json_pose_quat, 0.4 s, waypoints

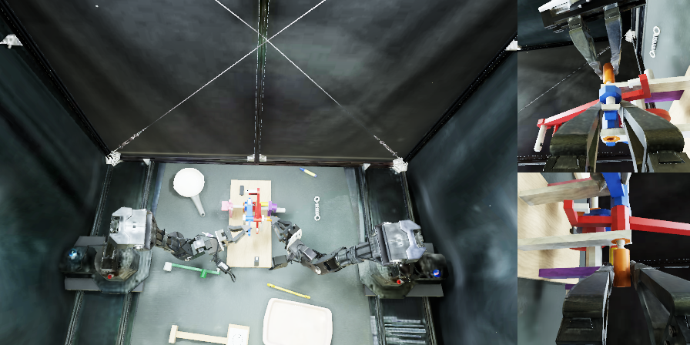R 137 -61 133, 69 71 -12, 16 1 99, 15. L 109 23 129, 35 -93 4, 10 0 -100, 13. Camera -218 11 1249, 43 -1 -90, 2 -100 2
{"right": {"position": [0.137, -0.061, 0.133], "rotation": [0.217, 0.320, 0.677, 0.626], "gripper": 0.015}, "left": {"position": [0.109, 0.023, 0.129], "rotation": [0.162, -0.093, 0.688, -0.701], "gripper": 0.013}}

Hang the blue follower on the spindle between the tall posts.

{"right": {"position": [0.136, -0.055, 0.133], "rotation": [0.217, 0.321, 0.676, 0.627], "gripper": 0.000}, "left": {"position": [0.110, 0.023, 0.129], "rotation": [0.162, -0.094, 0.687, -0.702], "gripper": 0.000}}
